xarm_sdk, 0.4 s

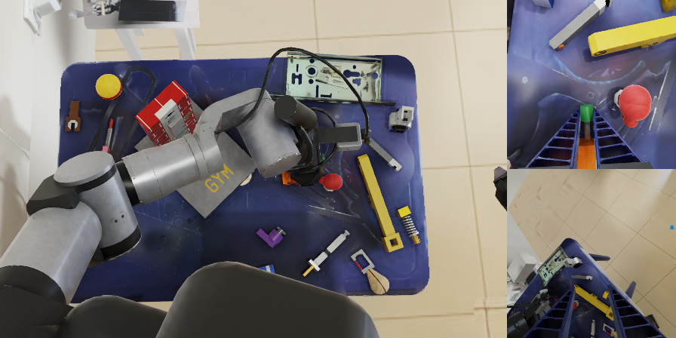R 385 -315 268, 60 11 -79, -39 -83 -41, 45. L 398 -53 13, 16 -40 -90, -93 -37 0, 18. Camera 138 -1 1166, 18 5 -98, 28 -96 0
right.set_servo_cartesian([385.2, -315.3, 268.0, -152.8, -27.0, -38.4])
right.set_gripper_position(371)
left.set_servo_cartesian([398.4, -53.5, 13.2, 179.8, -25.7, -68.2])
left.set_gripper_position(148)

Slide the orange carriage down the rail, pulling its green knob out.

right.set_servo_cartesian([379.9, -264.0, 237.2, -161.0, -25.8, -27.5])
right.set_gripper_position(466)
left.set_servo_cartesian([398.2, -50.6, 20.5, 179.9, -25.7, -68.3])
left.set_gripper_position(246)
